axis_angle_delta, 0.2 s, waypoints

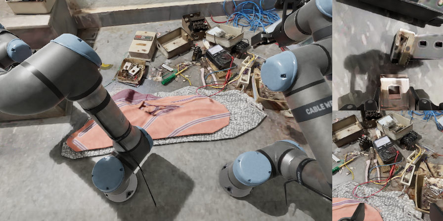R 374 -325 441, 52 -1 -85, -2 -100 0, 87. L 475 664 172, 0 0 -100, 98 -20 0, 42. Camera -162 40 942, 50 0 -87, -4 -100 -2

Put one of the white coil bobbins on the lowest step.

right gripper: 8.8
left position: 0.0 0.0 0.0; rotation: 0.85 -0.51 -0.14 0.1; gripper: 5.6
